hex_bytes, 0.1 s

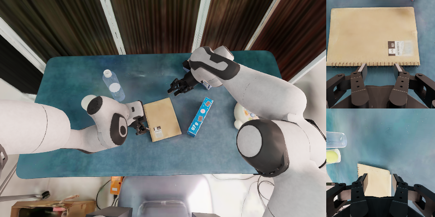R 40 808 457, -68 70 -19, 69 71 16, 45. L -105 820 286, 41 91 11, 27 0 -96, 50. Camera 869, -2 91 41, 100 2 0

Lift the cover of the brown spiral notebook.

80080080080A7F77F9781800800800800800800690
